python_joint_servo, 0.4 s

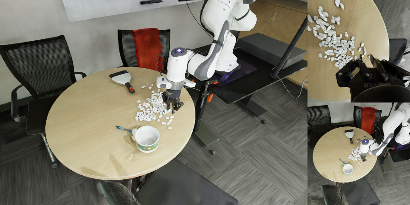R joints 32 36 -13 -111 14 147 -4, 601 205 93, 4 2 -100, -21 98 1, 35. Camera 1023 710 776, -38 -61 -69, -86 52 1
arm.servo_j([0.555, 0.625, -0.232, -1.930, 0.237, 2.574, -0.072])
arm.gripper.move(0.035)

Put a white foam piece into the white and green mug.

arm.servo_j([0.569, 0.687, -0.237, -1.972, 0.282, 2.632, 0.052])
